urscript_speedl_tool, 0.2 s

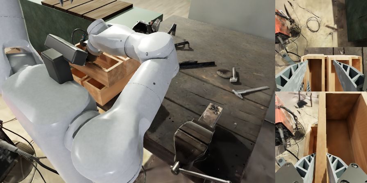R -255 535 769, -47 80 37, 63 0 78, 14. L -330 302 930, -18 97 15, 62 0 78, 50. Camera 706, 0 68 73, 100 0 0

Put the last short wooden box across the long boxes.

speedl(in_tool([-0.003, 0.007, -0.001, 0.00, 0.00, 0.00]), a=5) # right
rq_move(255) # right
speedl(in_tool([0.000, 0.000, 0.000, 0.00, 0.00, 0.00]), a=5) # left
rq_move(100) # left
